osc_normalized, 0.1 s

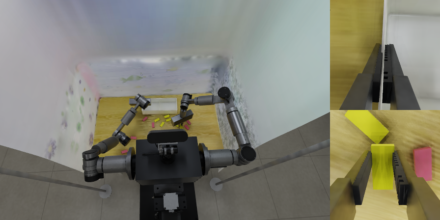R 358 -130 47, 0 0 -100, 38 -93 0, 19. L 556 175 61, 34 1 -94, -3 -100 -2, 2. Camera -182 24 1338, 47 -3 -88, -6 -100 0

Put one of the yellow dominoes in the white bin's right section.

[0.023, 0.008, 0.026, -0.001, 0.000, 0.014, 1.00, 0.000, 0.000, 0.000, 0.000, 0.000, 0.000, 1.00]
